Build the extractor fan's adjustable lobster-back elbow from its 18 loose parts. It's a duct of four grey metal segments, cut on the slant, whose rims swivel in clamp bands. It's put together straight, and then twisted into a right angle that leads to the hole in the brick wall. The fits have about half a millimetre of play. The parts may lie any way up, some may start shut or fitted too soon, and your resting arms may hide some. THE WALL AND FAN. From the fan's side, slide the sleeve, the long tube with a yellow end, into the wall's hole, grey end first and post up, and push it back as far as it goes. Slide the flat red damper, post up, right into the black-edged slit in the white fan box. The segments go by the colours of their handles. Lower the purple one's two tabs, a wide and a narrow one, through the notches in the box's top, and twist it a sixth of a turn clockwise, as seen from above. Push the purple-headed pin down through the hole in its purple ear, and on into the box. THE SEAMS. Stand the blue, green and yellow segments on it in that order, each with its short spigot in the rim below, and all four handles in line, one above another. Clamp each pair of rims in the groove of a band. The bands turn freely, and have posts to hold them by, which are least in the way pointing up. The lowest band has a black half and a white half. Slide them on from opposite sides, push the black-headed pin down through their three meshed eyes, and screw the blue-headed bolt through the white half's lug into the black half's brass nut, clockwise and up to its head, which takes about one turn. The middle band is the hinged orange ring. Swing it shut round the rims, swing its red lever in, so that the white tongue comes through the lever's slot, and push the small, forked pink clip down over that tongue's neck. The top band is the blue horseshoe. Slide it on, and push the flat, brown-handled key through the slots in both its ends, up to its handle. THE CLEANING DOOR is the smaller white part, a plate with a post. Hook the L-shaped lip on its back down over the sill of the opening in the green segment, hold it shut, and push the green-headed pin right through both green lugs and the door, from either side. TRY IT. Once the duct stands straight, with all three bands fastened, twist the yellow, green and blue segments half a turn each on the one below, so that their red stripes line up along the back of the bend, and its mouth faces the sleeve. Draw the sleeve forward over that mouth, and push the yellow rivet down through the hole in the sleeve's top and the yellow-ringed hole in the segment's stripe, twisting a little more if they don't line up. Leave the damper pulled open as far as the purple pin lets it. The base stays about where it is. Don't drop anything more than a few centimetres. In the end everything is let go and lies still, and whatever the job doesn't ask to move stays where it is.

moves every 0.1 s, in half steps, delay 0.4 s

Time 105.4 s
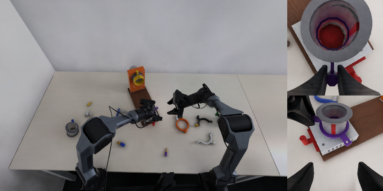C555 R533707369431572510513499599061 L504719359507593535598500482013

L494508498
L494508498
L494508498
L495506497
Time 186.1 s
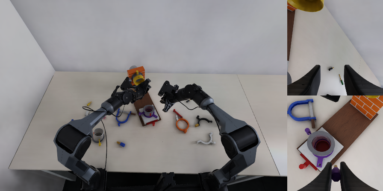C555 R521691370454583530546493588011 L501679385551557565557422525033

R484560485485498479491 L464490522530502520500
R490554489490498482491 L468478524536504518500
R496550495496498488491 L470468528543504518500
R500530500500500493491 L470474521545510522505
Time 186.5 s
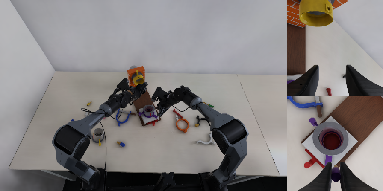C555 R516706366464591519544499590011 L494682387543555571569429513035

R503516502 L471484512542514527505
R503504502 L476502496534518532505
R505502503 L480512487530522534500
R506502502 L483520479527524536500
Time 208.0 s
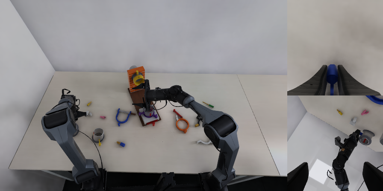C555 R484679372411540521501549413075 L388729360474596494594526522013

L574464541522482481490
L578464541523480479490
L572464540522482481490
L574462541521484478490
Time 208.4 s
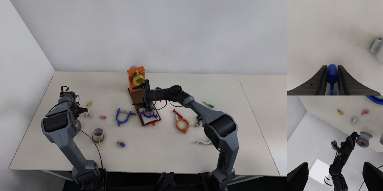C555 R484679372411540521501549413075 L395722365481598501594518530013

L578460541521482478490
L574460541520484480490
L577456540521484478490
L580452542524484475490
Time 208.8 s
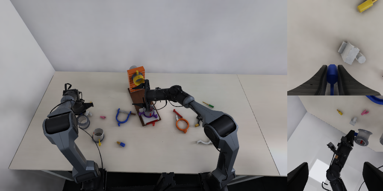C555 R484679372411540521501549413075 L405719369490599508591506540013

L575452539522484476490
L578450538521484475490
L580446538522484474490
L575448535521486475490
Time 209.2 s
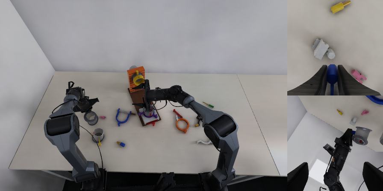C555 R484679372411540521501549413075 L417715373500599515587492549013

L578444534520484473490
L582442532518484471490
L577444528517486473490
L587434528518484469490
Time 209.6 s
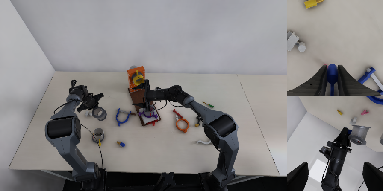C555 R484679372411540521501549413075 L428710377510597524580478556013

L596424529519482463490
L605416525518480457490
L609410523518480454490
L600414519516482458490
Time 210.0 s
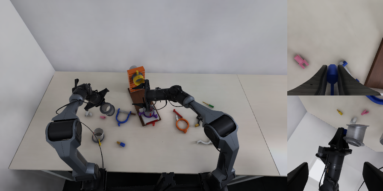C555 R484679372411540521501549413075 L439705380521593531571464561013

L588418514513486461490
L558436514512490474490
L533454512510496485490
L517466511510498492490
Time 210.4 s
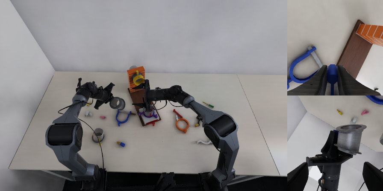C555 R484679372411540521501549413075 L457694382537584540552446566013

L511470509509500494490
L511470509508500495490
L510472507508500495490
L508476505507500497490
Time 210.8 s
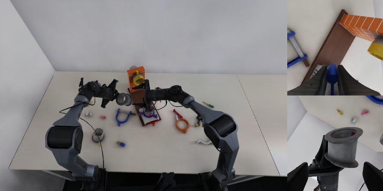C555 R484679372411540521501549413075 L461691383542581542546441567013

L507484504
L505492503
hold
hold
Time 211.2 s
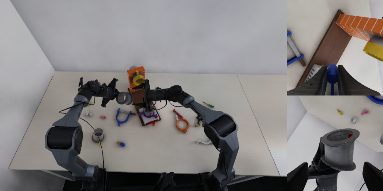C555 R484679372411540521501549413075 L462688384543579544544439566013

hold
hold
R478510505
R461518508503500499500
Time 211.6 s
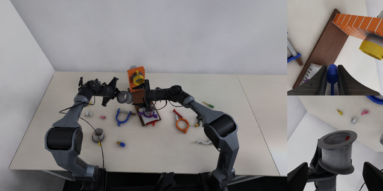C555 R484679372411540521501549413075 L462687384543578545544438565013

R460518510
R465514510502500501495
R469508511503500502495
R474504511
R479502510
R482500510
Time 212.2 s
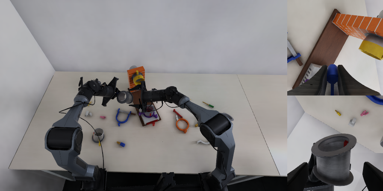C555 R477683372411541520502549413074 L462687384543578545544438565013

R483500508
R483500508
R484502506
R484502506
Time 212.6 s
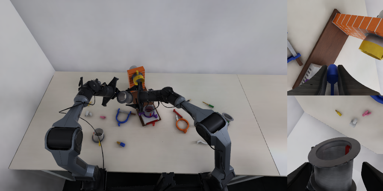C555 R474685374411540521502549413072 L462687384543578545544438565013

R490500505
R494496506
R500494504
R500494504
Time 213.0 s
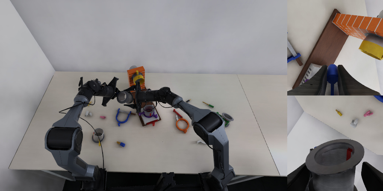C555 R471686374411540521502550413072 L462687384543578545544438565013

R500494504
R500494504
R501496503
hold
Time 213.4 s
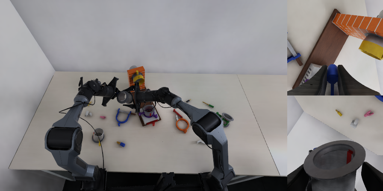C555 R471686375411540521502550413072 L462687384543578545544438565013

R500498500500500500473
R500498500500500500474
R500498500500500500486
R500500500500500500490
R500500500500500500490
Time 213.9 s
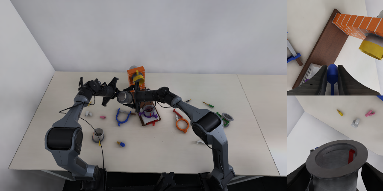C555 R471685375411540521502550413059 L462687384543578545544438565013

R500500500500500500490
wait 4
L500500500500500500516
L500500500500500500516
L500500500500500500512
hold
hold
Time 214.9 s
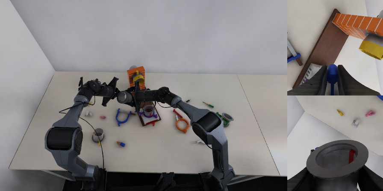C555 R471685375411540521501550413056 L462687384543578545544438565016

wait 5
R516512501510500488490 L485480486
R531528501521500475490 L471458472
R529526500518500476490 L474462471
R537530498523498472490 L485466461505514508500
R544532498528498468490 L497474453510528511500
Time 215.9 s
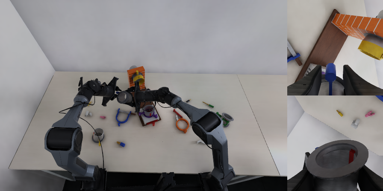C555 R471686375411540522502550414056 L462686384543578546544438565028

R554536497531498463490 L510484444515538514500
R559536500535496461490 L518494443515542514500
R559532500537494462490 L524502444515542514500
R559528500538492460490 L525502447517542514500
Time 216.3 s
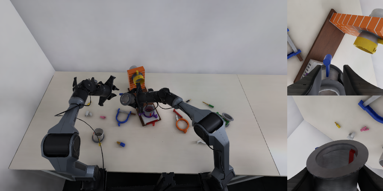C555 R476691375418550526510558419056 L460679380545576546548436560028

R559522500538492460490 L526504445517544514500
R559518500538490460490 L529504445518544512500
R559514500538488463490 L529504445518544512500
R559512500538488463490 L529504445518544512500
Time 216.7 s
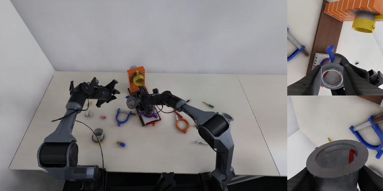C555 R485697375428561534525568431056 L463676372549575545564435540028

R557508501540486464490 L527504444520544510500
R556504503540486464490 L527504444521542511500
R552498500542484465490 L527504444521542511500
R549494501542484465490 L526504445522542510500
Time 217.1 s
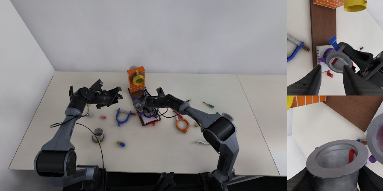C555 R494699374439567542543572446056 L467675365554573542575436516028

R547488504542484468490 L524506444522542510500
R542482508544484469490 L524506444522542510500
R536468518549488477490 L524506444522542510500
R530454527552492482490 L523506443523542508500
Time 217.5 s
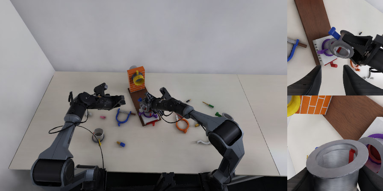C555 R504700374448568551562571467056 L471675357559570539579440487028

R525442528555494485490 L523508443523540508500
R521438526555492485490 L521508445526540507500
R518444509552488482490 L521508445526540507500
R517452496549482477490 L521508445526540507500
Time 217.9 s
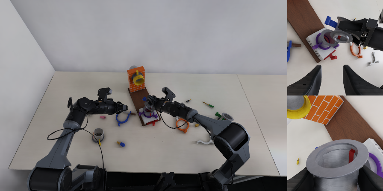C555 R509696376453561564571569487056 L475674349564568537577449462028

R512462482546478473490 L521508445526540507500
R508466477545476472490 L521510445527540506500
R503468469542474472490 L520510444527538506500
R501470465542472472490 L520510444527538506500
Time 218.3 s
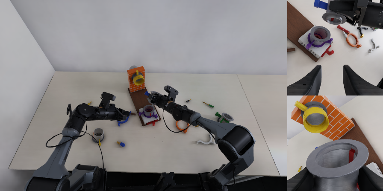C555 R512689378453548574577563508056 L478674342568565535569460439028

R497470460541470474490 L519510445527538506500
R495472456542468475490 L519510445528538504500
R491474451541468477490 L517510444528538504500
R489476447541466477490 L517512444528536504500
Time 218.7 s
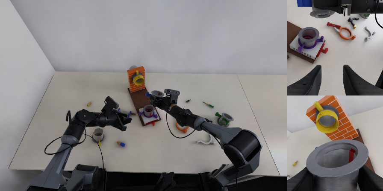C555 R513686373450541576582550528056 L480674336572562532558473423028

R486478441540466478490 L516512446529536502505
R484478437539464480490 L516512446529536502505
R482480431538464482490 L515512448529536502500
R480482428540462483490 L515512448529534502500
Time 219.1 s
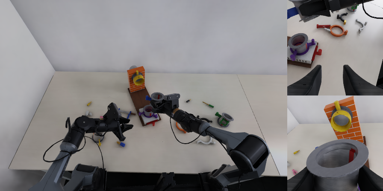C555 R513683366442534574581532549056 L483675329576559529542491410028

R480486420539462485490 L511510462519524500500
R481490416538460486490 L506508476507514500500
R481492411535458487490 L504508483498508499500
R482494407535458487490 L503508485496504500500
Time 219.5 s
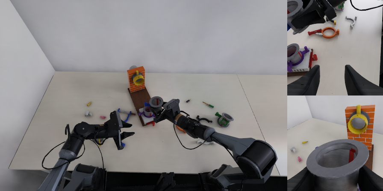C555 R511681355430527567571511570056 L485676321580554526524511403032

R485496409533460490490 L501508487496504500500
R487498418528464494490 L503508488
R490498431521470497490 L502506489
R492498447516478498490 L502504494
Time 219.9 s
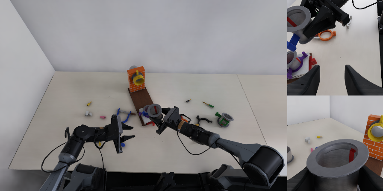C555 R509680343421523556557495582056 L485676320580554525521515403032

R493498455513482499490 L500502496
R496498459511484498490
R496498462510484499490
R496500466510486499490
